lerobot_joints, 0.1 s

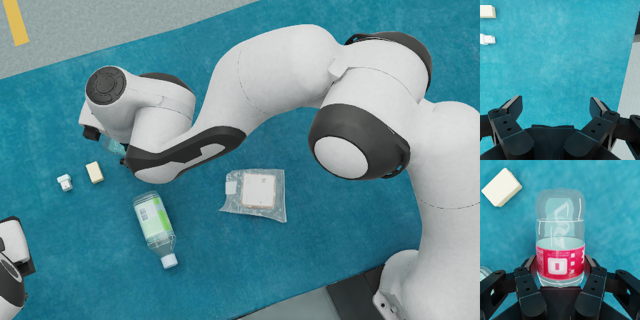R joints 13 41 29 -105 -29 138 -40, 493 158 41, 1 -1 -100, 79 -61 1, 58. L joints 18 -26 15 -159 9 134 71, 305 440 200, 0 -1 -100, -100 0 0, 85. Camera 60 100 1191, 27 -10 -96, -39 -92 -1
{"right_j1.pos": 12.7, "right_j2.pos": 40.9, "right_j3.pos": 28.8, "right_j4.pos": -105.1, "right_j5.pos": -29.2, "right_j6.pos": 138.3, "right_j7.pos": -39.6, "right_grip.pos": 68, "left_j1.pos": 18.0, "left_j2.pos": -25.7, "left_j3.pos": 14.6, "left_j4.pos": -159.2, "left_j5.pos": 8.7, "left_j6.pos": 133.6, "left_j7.pos": 70.7, "left_grip.pos": 100}

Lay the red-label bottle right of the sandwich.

{"right_j1.pos": 11.3, "right_j2.pos": 38.7, "right_j3.pos": 30.5, "right_j4.pos": -105.4, "right_j5.pos": -27.3, "right_j6.pos": 136.4, "right_j7.pos": -40.9, "right_grip.pos": 22, "left_j1.pos": 18.0, "left_j2.pos": -25.7, "left_j3.pos": 14.6, "left_j4.pos": -159.2, "left_j5.pos": 8.7, "left_j6.pos": 133.6, "left_j7.pos": 70.7, "left_grip.pos": 100}
